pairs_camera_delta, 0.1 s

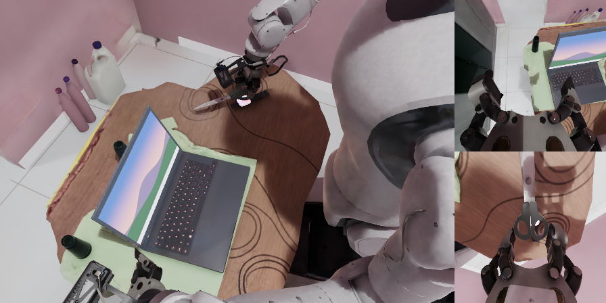R 60 -203 1053, -18 54 82, -36 -81 46, 66. L -203 244 583, -72 1 70, 42 -79 44, 121. Camera 905, 0 -51 -86

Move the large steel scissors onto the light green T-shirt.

R: position x=-25 y=-2 z=-4 rotation rx=-0.5 ry=+1.4 rz=+3.1 grip=-14
